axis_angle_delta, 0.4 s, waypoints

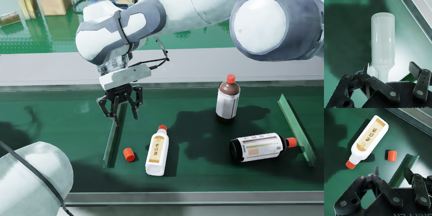R 420 186 128, -26 -15 -95, -51 86 0, 57. L 398 796 95, -18 -20 -96, -81 58 3, 86. Camera -186 38 702, 75 4 -66, 3 -100 -4

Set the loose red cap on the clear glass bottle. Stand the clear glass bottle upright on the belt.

right position: -1.3 1.3 -4.1; rotation: -0.25 0.32 -0.92 6.5; gripper: 5.7
left position: 0.2 -0.4 0.6; rotation: -0.93 -0.27 -0.24 2.4; gripper: 8.6
